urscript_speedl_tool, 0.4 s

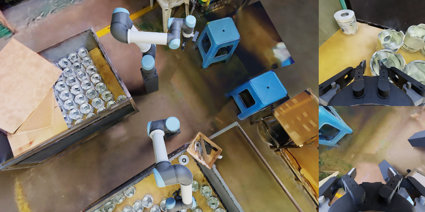R 209 1320 860, -2 100 -2, -37 -2 -93, 85. L 198 1730 -355, 38 74 55, 82 0 -57, 33. Camera 1809, 0 97 25, 100 0 0

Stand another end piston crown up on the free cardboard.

speedl(in_tool([0.000, 0.000, 0.000, 0.00, 0.00, 0.00]), a=5) # right
rq_move(0) # right
speedl(in_tool([-0.001, 0.001, 0.000, 0.00, 0.00, 0.00]), a=5) # left
rq_move(157) # left
